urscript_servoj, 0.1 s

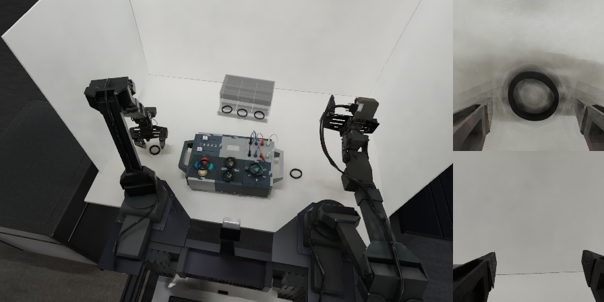R joints 1 -55 67 1 -12 1, 293 -284 373, 100 4 -3, 4 -100 -6, 67. L joints 18 12 47 -2 29 11, 264 379 34, 3 1 -100, 14 -99 0, 65. Camera -340 -30 976, 55 9 -83, 16 -99 0
servoj([0.0233, -0.9530, 1.1759, 0.0234, -0.2067, 0.0242]) # right
rq_move(0) # right
servoj([0.3160, 0.2029, 0.8259, -0.0324, 0.5003, 0.1898]) # left
rq_move(8) # left

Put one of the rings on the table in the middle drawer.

servoj([0.3237, 0.2649, 0.8322, -0.0404, 0.4683, 0.1986]) # left
rq_move(6) # left
